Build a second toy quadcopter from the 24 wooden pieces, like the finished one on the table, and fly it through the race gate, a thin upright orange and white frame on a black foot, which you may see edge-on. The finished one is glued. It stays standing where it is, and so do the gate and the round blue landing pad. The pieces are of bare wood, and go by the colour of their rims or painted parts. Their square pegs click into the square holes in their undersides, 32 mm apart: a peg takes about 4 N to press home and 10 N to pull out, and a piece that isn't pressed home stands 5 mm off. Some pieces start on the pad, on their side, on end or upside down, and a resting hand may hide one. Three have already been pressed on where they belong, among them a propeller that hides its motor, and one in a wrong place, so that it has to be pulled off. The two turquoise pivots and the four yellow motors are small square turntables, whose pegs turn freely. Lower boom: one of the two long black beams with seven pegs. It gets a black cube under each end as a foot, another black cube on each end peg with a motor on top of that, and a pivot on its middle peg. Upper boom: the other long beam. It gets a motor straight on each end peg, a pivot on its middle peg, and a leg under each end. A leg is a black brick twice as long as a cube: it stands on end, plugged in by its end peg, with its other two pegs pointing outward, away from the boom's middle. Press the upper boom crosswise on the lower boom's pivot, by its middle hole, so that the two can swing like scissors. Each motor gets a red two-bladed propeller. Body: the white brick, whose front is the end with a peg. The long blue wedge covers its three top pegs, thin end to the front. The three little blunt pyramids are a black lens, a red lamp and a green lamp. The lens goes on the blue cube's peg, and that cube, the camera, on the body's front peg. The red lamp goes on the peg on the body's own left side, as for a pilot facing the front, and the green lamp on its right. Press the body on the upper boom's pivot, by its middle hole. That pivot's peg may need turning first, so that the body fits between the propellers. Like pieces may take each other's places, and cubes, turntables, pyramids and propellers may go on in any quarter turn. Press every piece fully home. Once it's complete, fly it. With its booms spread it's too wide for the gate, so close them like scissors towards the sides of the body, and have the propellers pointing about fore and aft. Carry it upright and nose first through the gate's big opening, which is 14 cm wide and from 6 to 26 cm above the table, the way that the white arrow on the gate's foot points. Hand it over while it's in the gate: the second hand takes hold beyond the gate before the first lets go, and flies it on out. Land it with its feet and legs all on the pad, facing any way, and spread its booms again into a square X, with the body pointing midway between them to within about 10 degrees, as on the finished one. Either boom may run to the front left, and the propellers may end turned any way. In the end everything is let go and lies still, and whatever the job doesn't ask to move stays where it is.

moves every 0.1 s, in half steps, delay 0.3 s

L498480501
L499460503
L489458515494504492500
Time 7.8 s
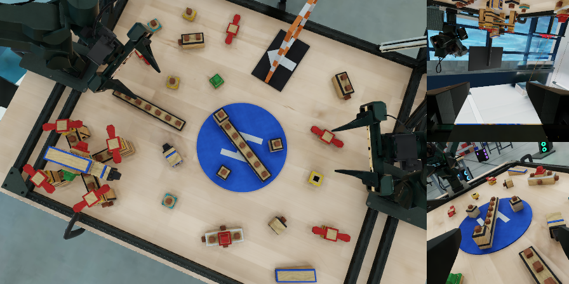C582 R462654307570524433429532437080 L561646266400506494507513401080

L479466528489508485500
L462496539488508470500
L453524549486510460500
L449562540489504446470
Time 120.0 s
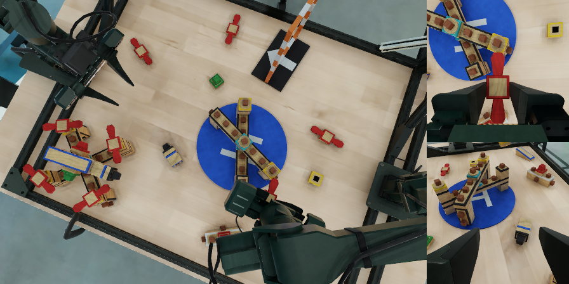C582 R452644298572548449442500418049 L526655244503594535592511462031

L484530513509484490490
L495520504503496497490
L498506501
hold
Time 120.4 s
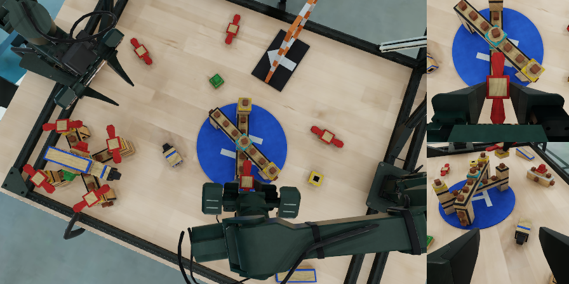C582 R452644298572548449442500418049 L517657252503587549600500494031

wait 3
L503508501
L503514501
L503514501
L500508500
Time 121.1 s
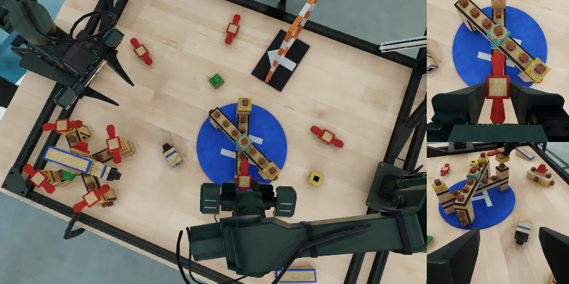C582 R452644298572548449442500418049 L516660252503587550600500495031

L500504500
L501508502
L500506500
L500506500
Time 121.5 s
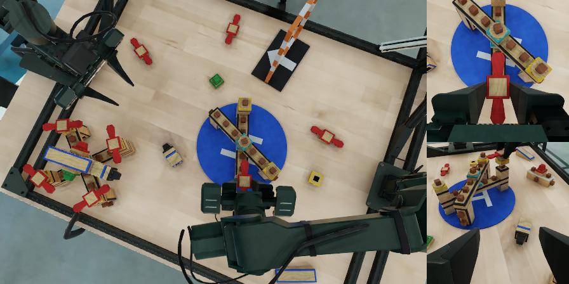C582 R452644298572548449442500418049 L516662252502587550600500495031

hold
L501504497
L503502497
L504504500
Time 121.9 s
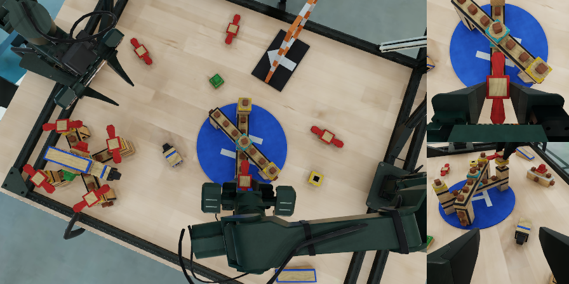C582 R452644298572548449442500418049 L516663253503587550600500495031

L503504503
L502502506
L500502504
L496502502
L497506499
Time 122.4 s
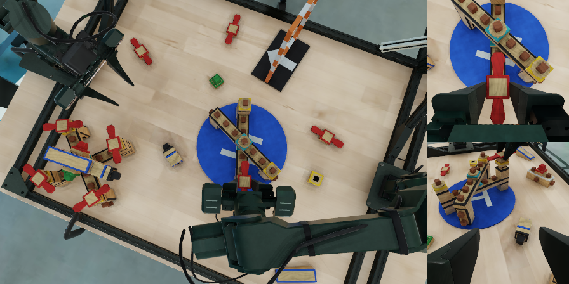C582 R452644298572548449442500418049 L516664252502587550600500495031

L500510500
L502514499
L502512499501500497490
L502512499
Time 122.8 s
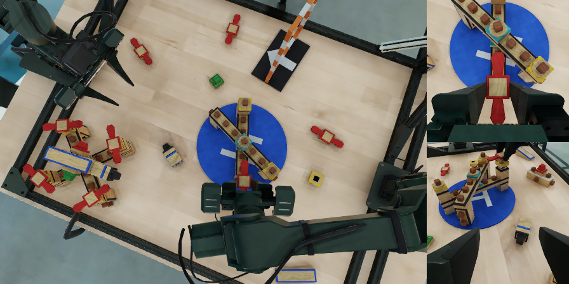C582 R452644298572548449442500418049 L516664252502587550600500495031

L502512499
L502510499
L502506499
L503506501
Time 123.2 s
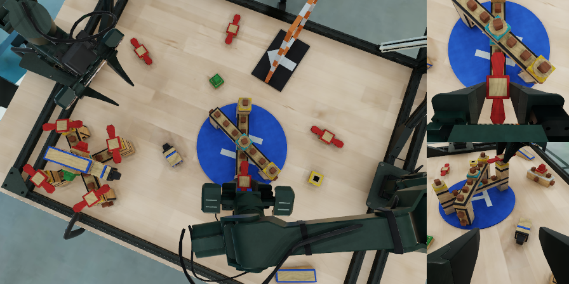C582 R452644298572548449442500418049 L516666252503586550600499496031

L503504501
L500498500
L499494503
L499496503500488500490
L498498501501476502490
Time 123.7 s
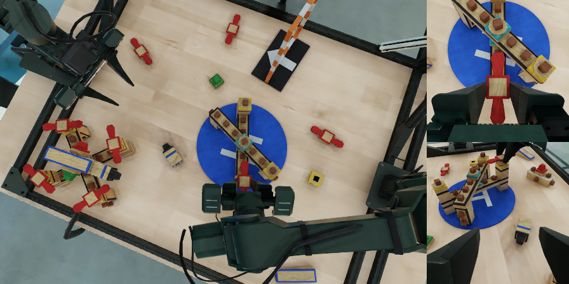C582 R452644298572548449442500418049 L516666252503586551600500496031

L496498502501460502490
L496500500501450502490
L496498500501456502490
L498498501502466499490
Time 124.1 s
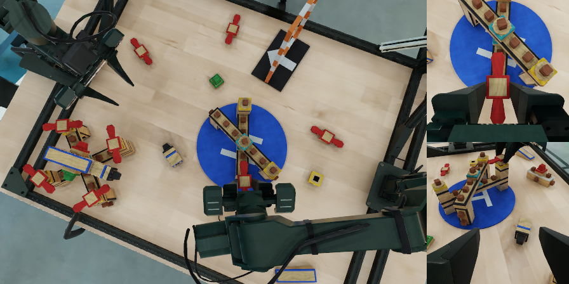C582 R452644298572548449442500418049 L516666253500587550600499503031

L497498499501484502490
hold
hold
hold
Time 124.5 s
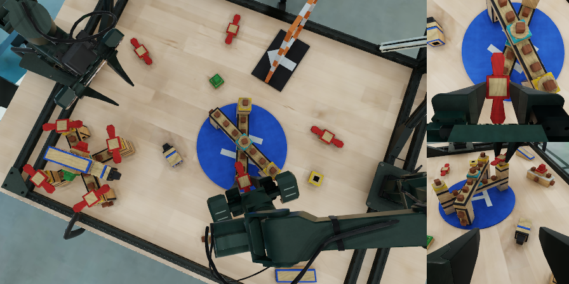C582 R452644298572548449442500418049 L516666253485587548595499531031

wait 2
L500500500
hold
L500500500500500500519
L499500498500500500519
L504486490500500500515
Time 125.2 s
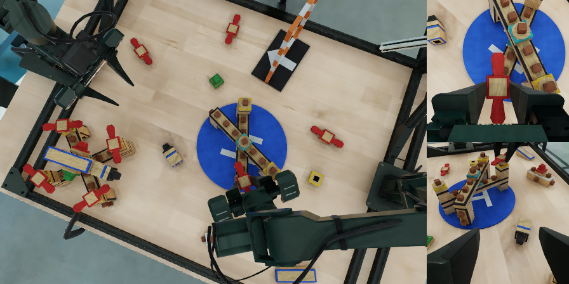C582 R452644298572548449442500418049 L516666253483586548594499534031

L508470482
L529460490492510501500
L550458501485518500500
L585466517472534501500
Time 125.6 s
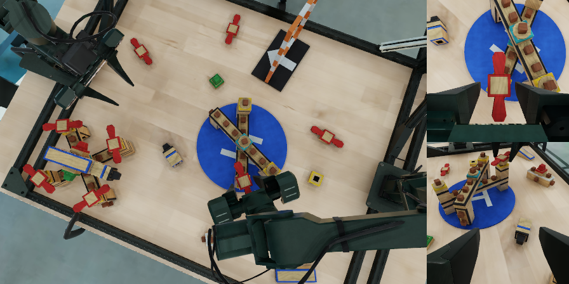C582 R452644298572548449442500418049 L516664251483586548594500534049

L612478525463544500500
L626508524459552500500
L626532513459554500500
L619560501461554501500
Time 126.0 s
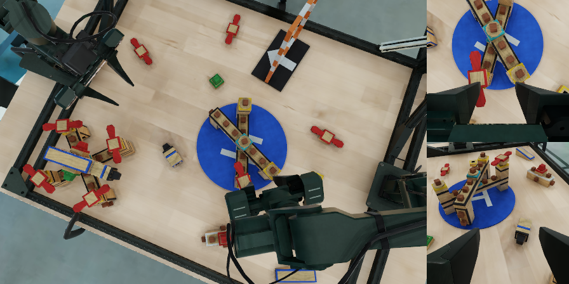C582 R452644298572548449442500418049 L528656253489592539598504518049

L609576492464550502500
L589584485470540501500
L573580483476534499500
L543566489485520500500
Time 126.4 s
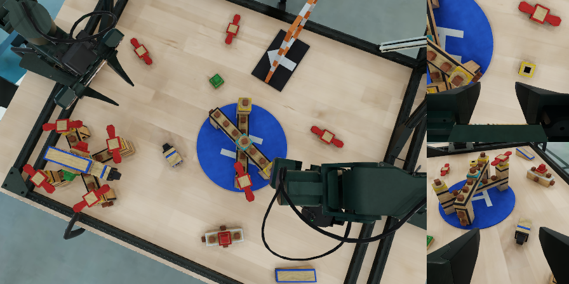C582 R452644298572548449442500418049 L553663255499599515598504479049

L519552494494510500500
L503526497
L502510499
hold
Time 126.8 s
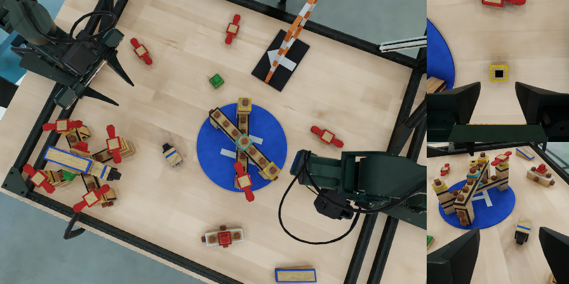C582 R452644298572548449442500418049 L565676253501600501591500460049

hold
hold
hold
R508494493506508493500 L500520500
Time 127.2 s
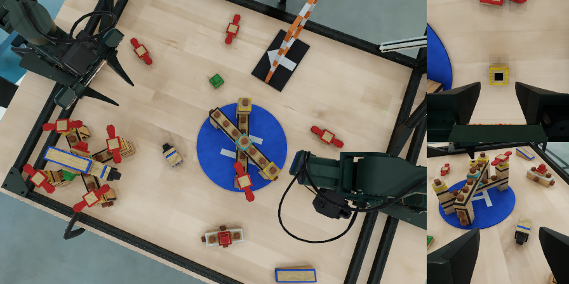C582 R452644298572548449442500418049 L565679253500600500591500459049

R514488486512514487500 L498538501
R527474476525524470500 L500546500500500500492
R538466467533532460500 L502542499500500500492
R549464462540538451500 L500524500500500500474
R552466459543542448500 L500508500499500498478
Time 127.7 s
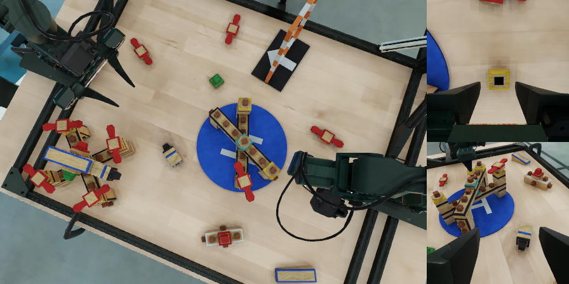C582 R454642296572545447438505421049 L565683253500600500591500459049

R554472463544540445500 L497480499498500501487
R555474466544538443500 L496462500499502503491
R556478468543534441500 L470440500496516521491
R557480470542534439500 L444426501491528536491
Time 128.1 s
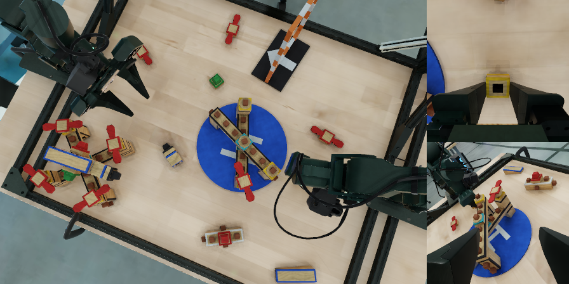C582 R464636288570538440429549449049 L565688253499600500591501459031

R557488475544532439500 L422408506485538554490
R556490479543530437500 L414398507480542562490
R556496479543528437500 L408392512477540566490
R557498481541526438500 L405390517475538566490
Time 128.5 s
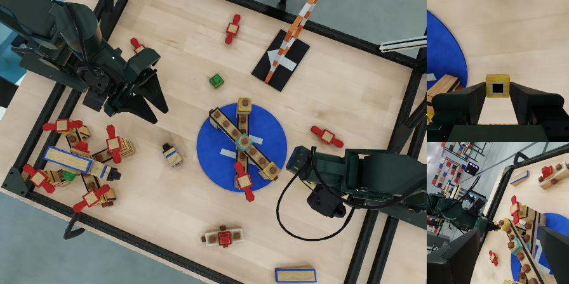C582 R475632282568529432449585485049 L558676253483598497584513448031

R554502480539522441500 L397398523475532564490
R552508479535520443500 L388404527474528563490
R541508474522514463500 L385422530476520557490
R534506471510508483500 L386440534478514552490
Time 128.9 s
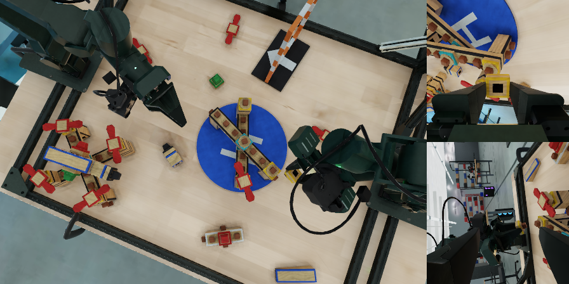C582 R486632277565521427490598518049 L539656256441580493555534424031

R518502480502502495500 L394456532478510548490
R508500493 L403460531480508545490
L420468526483504542490
L432470524484500539490
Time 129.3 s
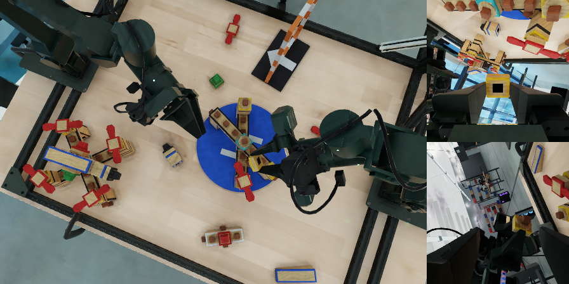C582 R493633273562517423513594530049 L519643261416554492532537413031

L455478516486498529490
L471484510491498521490
L487494505496500510490
L496498502
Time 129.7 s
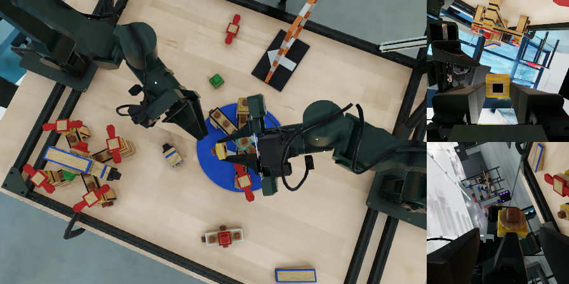C582 R494633272562516424513594531049 L501636266404526490518532407031

hold
hold
hold
hold
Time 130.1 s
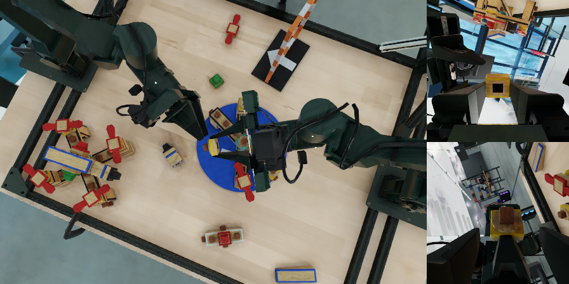C582 R494633272562516423513594531049 L497634268402516489516530406031

R508504484
R518506465
R522506463502500499492
R522506469500500500492
R515504483500500500474
R504502494501500502478
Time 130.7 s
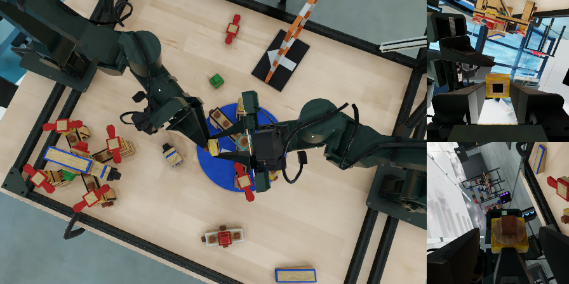C582 R496634268562516423514594531049 L498635267402517489516530406031

R500500500500500500487
R500500500500500500491
R501500502500498500491
R500500500500500500491
